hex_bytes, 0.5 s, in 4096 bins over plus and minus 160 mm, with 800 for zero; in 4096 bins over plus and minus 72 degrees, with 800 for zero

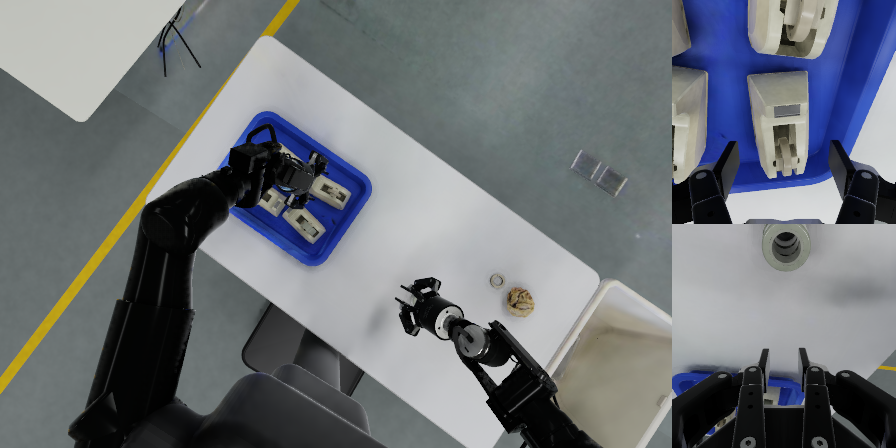R 162 875 -139, -38 91 19, -44 0 -90, 29. L -46 921 131, 32 95 0, 49 -17 86, 71. Camera 1003, 0 100 3, 100 0 0

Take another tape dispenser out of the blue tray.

800800800800800800A9E8387E59BE8028038002C0
